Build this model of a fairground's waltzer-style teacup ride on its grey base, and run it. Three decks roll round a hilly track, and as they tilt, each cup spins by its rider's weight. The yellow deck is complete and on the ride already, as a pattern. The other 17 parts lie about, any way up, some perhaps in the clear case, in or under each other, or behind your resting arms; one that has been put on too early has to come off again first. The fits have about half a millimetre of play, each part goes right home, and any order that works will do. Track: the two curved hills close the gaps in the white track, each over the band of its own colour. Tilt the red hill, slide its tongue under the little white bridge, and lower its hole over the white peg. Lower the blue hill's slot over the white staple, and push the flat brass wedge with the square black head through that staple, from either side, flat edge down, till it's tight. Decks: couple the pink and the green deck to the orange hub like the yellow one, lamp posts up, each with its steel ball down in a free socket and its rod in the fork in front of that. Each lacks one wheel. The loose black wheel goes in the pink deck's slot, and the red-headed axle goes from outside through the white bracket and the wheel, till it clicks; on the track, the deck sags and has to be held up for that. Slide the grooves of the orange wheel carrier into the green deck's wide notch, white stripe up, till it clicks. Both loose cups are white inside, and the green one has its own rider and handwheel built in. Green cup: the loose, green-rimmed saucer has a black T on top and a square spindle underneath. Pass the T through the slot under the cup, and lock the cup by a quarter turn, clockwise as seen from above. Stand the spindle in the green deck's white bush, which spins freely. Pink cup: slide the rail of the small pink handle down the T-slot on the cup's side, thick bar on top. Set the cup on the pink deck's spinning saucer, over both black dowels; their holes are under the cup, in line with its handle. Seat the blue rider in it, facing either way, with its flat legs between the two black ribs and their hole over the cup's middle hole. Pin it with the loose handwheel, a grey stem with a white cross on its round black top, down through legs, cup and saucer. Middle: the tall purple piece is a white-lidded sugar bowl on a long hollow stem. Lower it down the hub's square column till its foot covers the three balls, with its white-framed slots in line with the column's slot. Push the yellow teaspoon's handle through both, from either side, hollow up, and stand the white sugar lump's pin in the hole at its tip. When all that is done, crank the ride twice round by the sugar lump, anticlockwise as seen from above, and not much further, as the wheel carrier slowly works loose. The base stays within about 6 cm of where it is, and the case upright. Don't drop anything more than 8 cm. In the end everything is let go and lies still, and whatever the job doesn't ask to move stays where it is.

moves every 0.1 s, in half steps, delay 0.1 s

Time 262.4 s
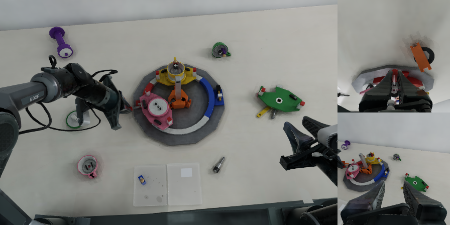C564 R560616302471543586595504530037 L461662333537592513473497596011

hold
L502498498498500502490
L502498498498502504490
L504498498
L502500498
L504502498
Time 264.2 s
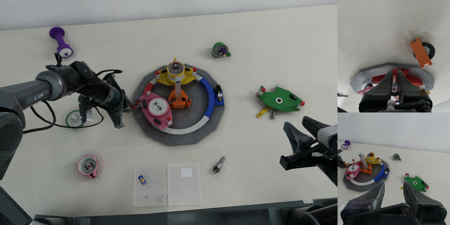C564 R560616302471543586595504530037 L463662334535593513474497596011

hold
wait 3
L500496502502500502490
L500494504504500504490
L500492504506500506490
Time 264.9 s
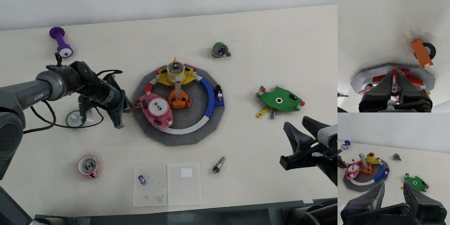C564 R560616302471543586595504530037 L463662334535593512474497596011

L500490504508500508490
L500488506508500508490
L500486506508500508490
L500486506508500506490
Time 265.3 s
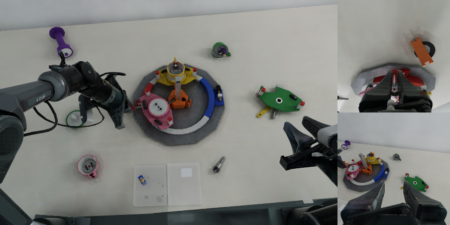C564 R560616302471543586595504530037 L463662333531594513475495597011

L502484506510502506490
L502484508510502506490
L502484508510500506490
L500486508508500504490
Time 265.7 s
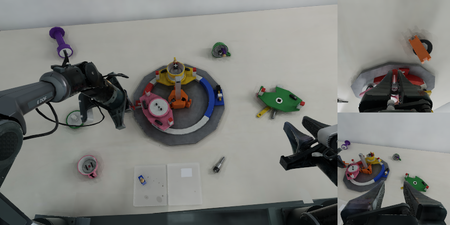C564 R560616302471543586595504530037 L463660333527595515476492597011

L500488508506500502490
L500490508
L502490508
L502490506
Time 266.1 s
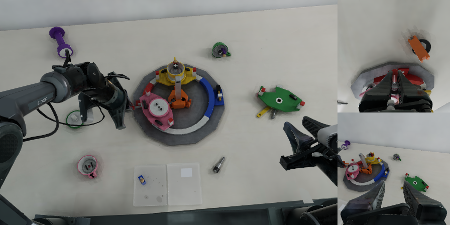C564 R560616302471543586595504530037 L463660333526595515476491597011

L502490506
L502492506
L502494506
L500498504
L500498504
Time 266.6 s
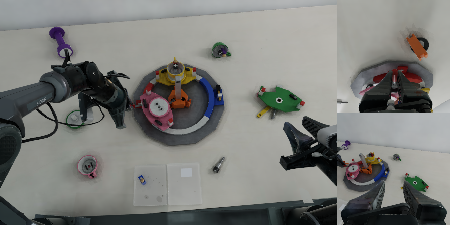C564 R560616302471543586595504530037 L463659333526595517476490597011

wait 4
L504500500500498498490
L506498498
L508500498
L508500498
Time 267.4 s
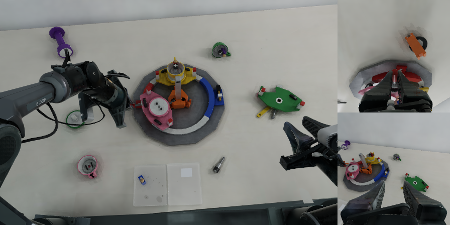C564 R560616302471543586595504530037 L464659334526595518476489596011

L508502498
L510502500
L508502500
L504502498
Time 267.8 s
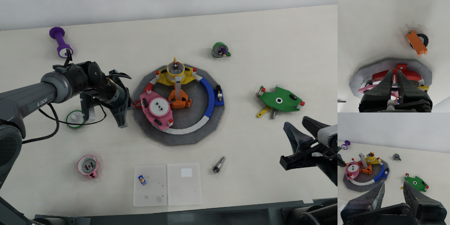C564 R560616302471543586595504530037 L465658334526595518476488596011

L502506498
L500506498
L500506496
L500506498
L500504498
L500504498
L500504498
L500504498
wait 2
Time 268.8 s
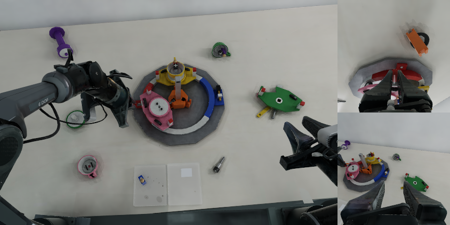C564 R560616302471543586595504530037 L465659334526595518476489596011

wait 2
L506502500
L510502502500500502490
L516502505
L518500509
L518500509
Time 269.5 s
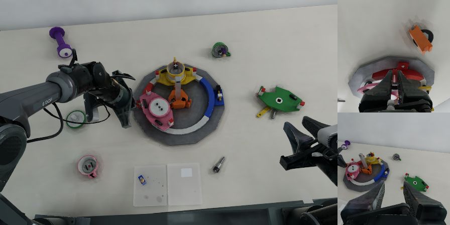C564 R560616302471543586595504530037 L467659334526595517475489596011

L518500509
L514500505
L512500505
L518500503
